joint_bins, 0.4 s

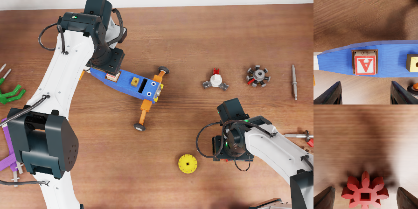R joints 16 86 36 -41 1 18, 196 -193 16, -1 -1 -100, -5 -100 1, 65. L joints -12 118 110 -71 2 11, 429 151 160, 16 -7 -98, -39 -92 0, 52. Camera 24 20 904, 36 0 -93, -3 -100 -1

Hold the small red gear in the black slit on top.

128 129 127 129 128 128 165 128 128 128 128 128 128 141
